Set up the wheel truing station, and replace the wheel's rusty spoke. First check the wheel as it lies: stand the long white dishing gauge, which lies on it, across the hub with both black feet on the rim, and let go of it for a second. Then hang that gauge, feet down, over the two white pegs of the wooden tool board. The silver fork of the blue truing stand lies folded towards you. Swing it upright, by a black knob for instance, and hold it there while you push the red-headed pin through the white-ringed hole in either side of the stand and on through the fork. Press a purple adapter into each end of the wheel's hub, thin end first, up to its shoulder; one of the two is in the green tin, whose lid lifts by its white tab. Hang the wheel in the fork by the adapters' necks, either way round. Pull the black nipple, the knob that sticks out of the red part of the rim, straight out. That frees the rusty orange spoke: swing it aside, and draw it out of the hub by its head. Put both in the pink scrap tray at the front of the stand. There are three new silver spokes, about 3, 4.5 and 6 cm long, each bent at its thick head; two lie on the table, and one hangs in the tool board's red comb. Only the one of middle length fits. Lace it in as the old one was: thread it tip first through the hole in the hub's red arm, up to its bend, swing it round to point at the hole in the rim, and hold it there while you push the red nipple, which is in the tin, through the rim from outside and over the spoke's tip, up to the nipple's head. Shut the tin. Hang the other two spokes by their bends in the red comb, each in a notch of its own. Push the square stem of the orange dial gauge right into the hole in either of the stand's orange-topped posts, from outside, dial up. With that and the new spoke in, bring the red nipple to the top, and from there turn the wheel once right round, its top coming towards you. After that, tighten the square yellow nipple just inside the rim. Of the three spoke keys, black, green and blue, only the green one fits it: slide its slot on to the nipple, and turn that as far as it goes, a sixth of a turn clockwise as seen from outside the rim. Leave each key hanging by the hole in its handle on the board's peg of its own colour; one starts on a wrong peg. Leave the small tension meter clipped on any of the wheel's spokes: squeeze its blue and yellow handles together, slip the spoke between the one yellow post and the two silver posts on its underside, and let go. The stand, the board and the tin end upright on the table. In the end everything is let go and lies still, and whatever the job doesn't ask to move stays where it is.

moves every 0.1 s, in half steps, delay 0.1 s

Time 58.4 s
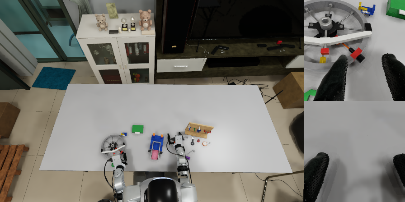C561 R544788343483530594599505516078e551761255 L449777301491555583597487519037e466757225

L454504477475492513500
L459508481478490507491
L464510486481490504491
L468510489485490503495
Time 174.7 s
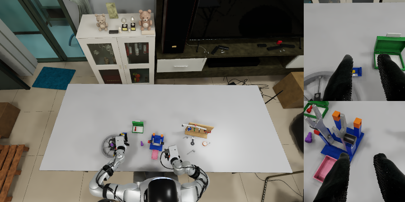C561 R526761306475563574596508526028e575748262 L453757331497535593600500504028e432722252

R443538491487500495500e467496548
R424542493484500497500e466478570
R451536491489500495500
R447544488486502497500
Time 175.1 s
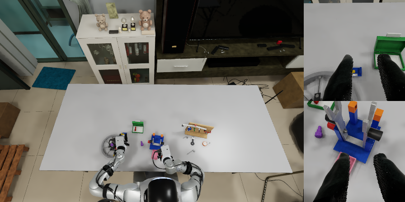C561 R516766306476568569596508525028e568748270 L453757331497535593600500504028e432722252

R438544492490500498500
R424544500493498496500
R451534501495500495500
R450530511501500494500
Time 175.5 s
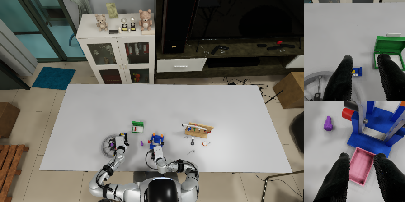C561 R506773304478573564597508524028e559749275 L453757331497535593600500504028e432722252

R443532518507500495500
R432536522509500496500
R452528520510500494500
R460522522512500494500
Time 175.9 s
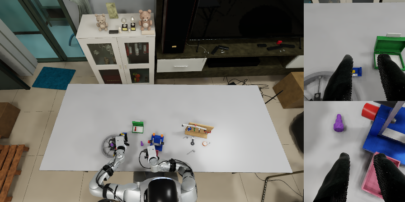C561 R497780307480573565597506523028e550750275 L453757331497535593600500504028e432722252

R462516522513500497500
R461514520515500499500
R467510517515500499500
R472506514513498499500
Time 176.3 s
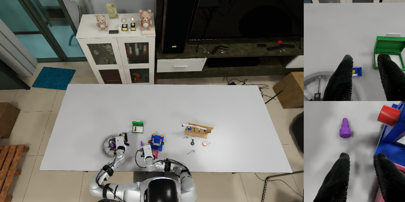C561 R492784310484570569598502521028e544751275 L453757331497535593600500504028e432722252

R475502513510498500500
R477500511508498500500
R475498509508496502500
R476498507508496500500
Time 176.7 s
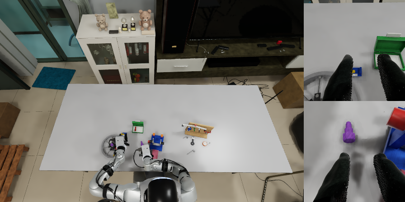C561 R489786313485568572598501520028e541751275 L453757331497535593600500504028e432722252

R476498507510496500500
R478496505508496500500
R483494502506496501500
R485490501506496501500
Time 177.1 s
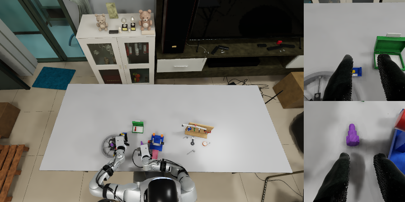C561 R488787314486567573598500520028e539751274 L453757331497535593600500504028e432722252

R486490499506496501500
R486490499504496501500
R486490497503496503500
R490492498
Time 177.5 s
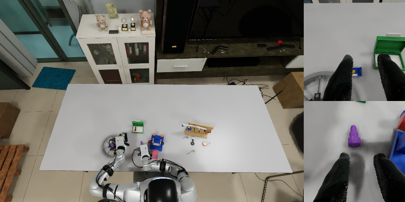C561 R487787314485566574598500520028e538750274 L453757331497535593600500504028e432722252

R494496499
R496496499
hold
hold
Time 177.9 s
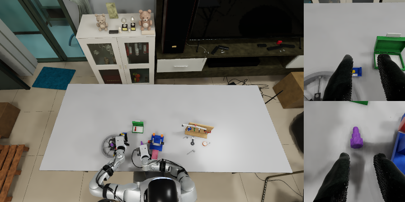C561 R486786314484565574598500521028e538750275 L453757331497535593600500504028e432722252

hold
hold
R495508511500496500500
R491516523
R494522527500494498500
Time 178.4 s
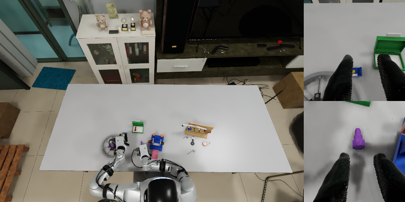C561 R485786315482565574597501523028e538750275 L453757331497535593600500504028e432722252

R497522524
R500518520
R502516519
R501512515
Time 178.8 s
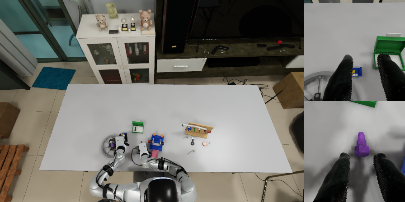C561 R484789318481565574597500525028e536749275 L453757331497535593600500504028e432722252

R501510515
R501510515
R501512515
R502508511500500500471
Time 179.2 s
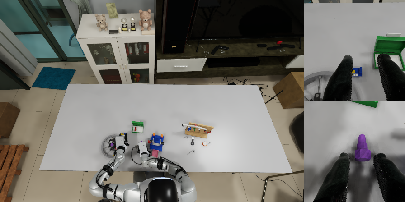C561 R483791320481565574597500525028e535749276 L453757331497535593600500504028e432722252

R505504507500500500471
R505502505500500500482
R505502503500502498482
R503502503500502500482
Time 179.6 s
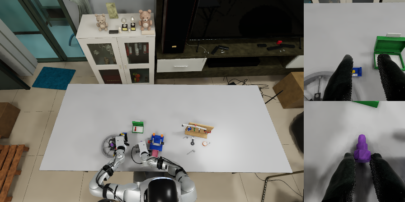C561 R483792321480565574597500526018e534748276 L453757331497535593600500504028e432722252

R505502503
R503500503
R503502503
hold
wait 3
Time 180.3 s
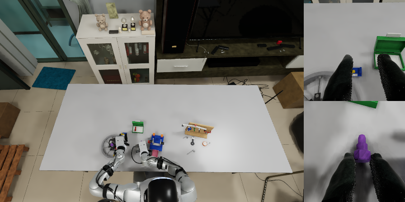C561 R483792321480564574597501525018e534748276 L453757331497535593600500504028e432721252

R502490500 L493472492494510509500
R500478500 L489446483486520515500
R498478498 L491448484487520513500
R495468495 L500458482483524511500
R497458495 L495462478479528514500
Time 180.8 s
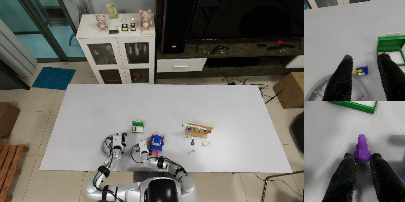C561 R484789322481564574597500525018e535748277 L450749329502541591599509494028e432711249

R495466495 L485466474477530520500
R495484495 L486482472475532519500
R497496497 L479498473477530521500
R498496498 L475504474478530524500
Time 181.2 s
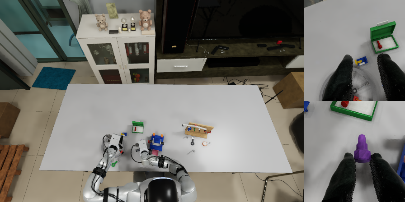C561 R484784321481564574597500525018e536747278 L450744324515553583595517472028e433702245

R498498498 L473512475478530524500
R497498497 L473516475478530524500
L471518475478530526500
L469518475478530526500
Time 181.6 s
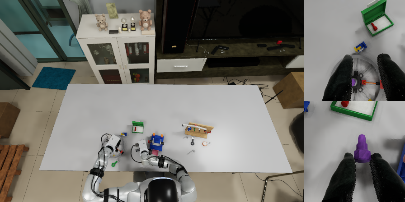C561 R484784321480564574597500525018e536747278 L447746319523566571584523451028e434700244

L468518477480530526500
L471518475480530524500
L471518475480530524500
L471518475480532524500
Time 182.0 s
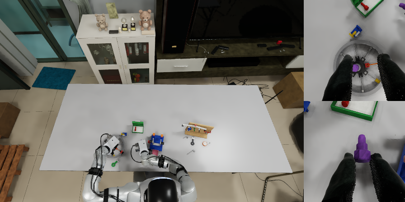C561 R483784321480564574597501525018e536747278 L443750314526578556569526432028e433701245

L471518475478532526496
L471518475478530526500
L471520475478530526500
L469520473480530524500
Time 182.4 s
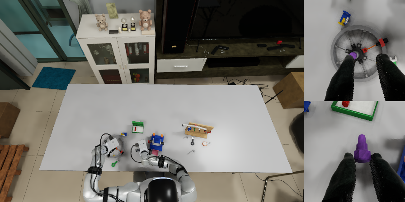C561 R483784321480564574597501525018e536747278 L440753309524588540549525416025e433703246

L469526473478530524500
L472530471478530524500
L471540473478532524500
L470546471478532526500
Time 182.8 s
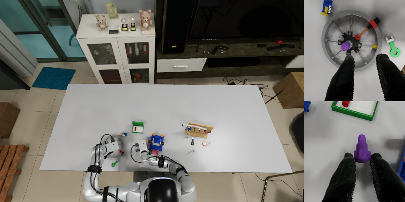C561 R483784321480564574597501525018e536747278 L436758304518595525528519406025e432706248

L473562474478530524500
L473570474481526522500
L478562479484520517500
L480554481487514513500
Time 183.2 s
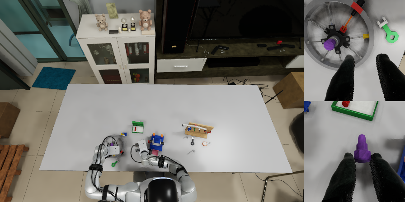C561 R483784321480564574597501525018e536747278 L433768300509599511508510401025e432710251

L485548486490510510500
L484544488492508510500
L488536491494506509500
L488530491494504507500
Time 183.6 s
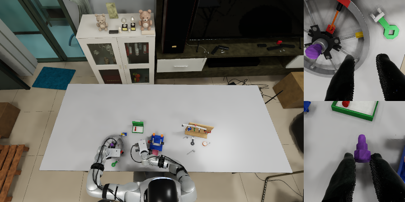C561 R483784321480564574597501525018e536747278 L431775298504600505499505400025e432714252

L490526492495504505500
L492522492495502503500
L493520492497502503500
L493520494497502503500
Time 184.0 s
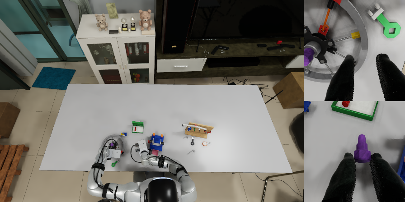C561 R483784321480564574597501525018e536747278 L430779297501600503496503400025e432716253

L493520494497502505500
L493516494
L493510496
L497506497
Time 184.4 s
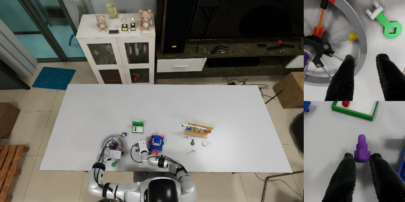C561 R483784321480564574597501525018e536747278 L430782297499600502494502400025e432717254

L497504497
L497504497
L497504497
L497502497
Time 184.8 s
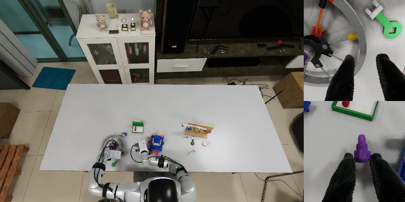C561 R483784321480564574597501525018e536747278 L430782296499600501494501400025e432717254

hold
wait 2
L500514500
L500526500500502500500
L500530500
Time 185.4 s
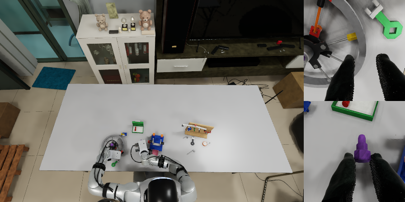C561 R483784321480564574597501525018e536747278 L430783296499600501495501400025e432717254

L498518500
L498514500
L500514500
L500518500
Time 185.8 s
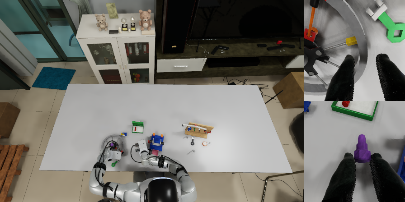C561 R483784321480564574597501525018e536747278 L429787296499600501494501400025e432720255

L500514500
L500514500
L500514498
L500514498
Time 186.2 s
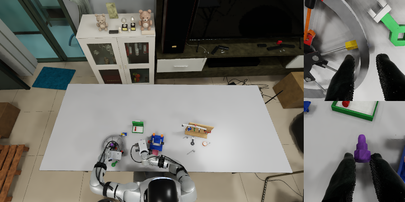C561 R483784321480564574597501525018e536747278 L429789296499600501494501400025e433721255

L500508498500502500475
L500504500500502500475
L500500500498502500488
L502500500500500500490
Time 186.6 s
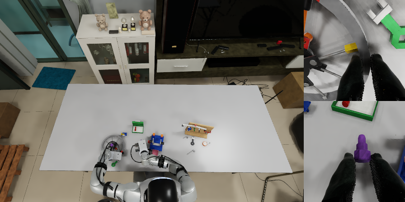C561 R483784321480564574597501525018e536747278 L429791296499600501494501400010e433722255

L502500500500500500490
L502500500500500500490
hold
hold
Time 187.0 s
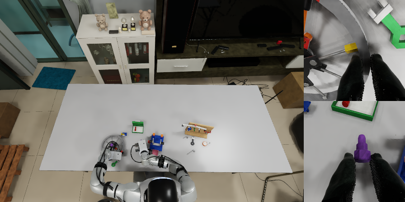C561 R483784321480564574597501525018e536747278 L429791296499600501494501400010e433721255

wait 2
L500474500
L500448500
L520410504498498489490
L540386513498496481490
L559374513496494472490
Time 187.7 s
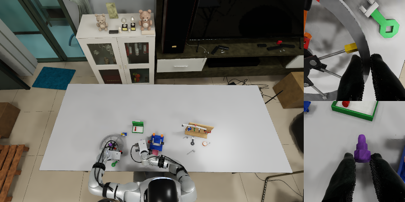C561 R483784321480564574597501525018e536747278 L430781295500600498495498400010e432717254

L565374510493494468490
L574380508490494461490
L580384508489492459490
L585400507487490456490
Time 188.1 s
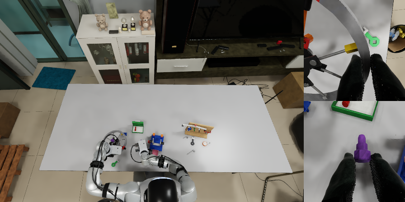C561 R483784321480564574597501525018e536747278 L440760297518598492498492400010e432709254

L587412505486490454490
L587434497480490452490
L581454487472486453490
L581460487470486452490
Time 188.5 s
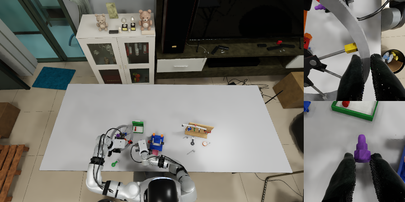C561 R483784321480564574597501525018e536747278 L456743299542590489499489401010e435702258

L583452496474488453490
L584448500478490452490
L585444503480490452490
L587438507482490453490
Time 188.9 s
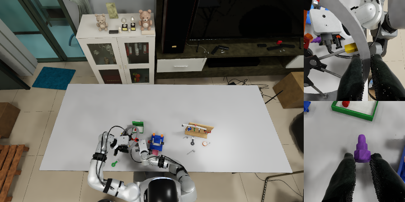C561 R483784321480564574597501525018e536747278 L469735298565573480500473404010e437698261

L590430510486490454490
L592426508488492452490
L591426506488492452490
L591434506486494452490
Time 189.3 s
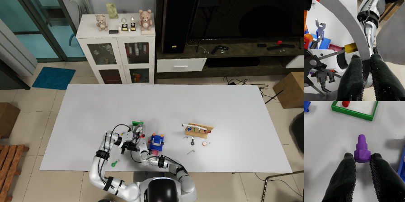C561 R483784321480564574597501525018e536747278 L484726299583552479500463407010e438698264

L589442505486494452490
L563460504491496465490
L559474503493496466490
L561486503493496466490
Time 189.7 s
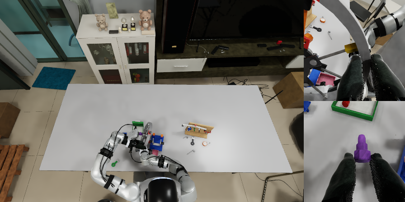C561 R483784321480564574597501525018e536747278 L496720300593530480495455411010e439699267

L557488500495498468490
L547492502498498473490
L538498502501498478490
L534502502500498480490
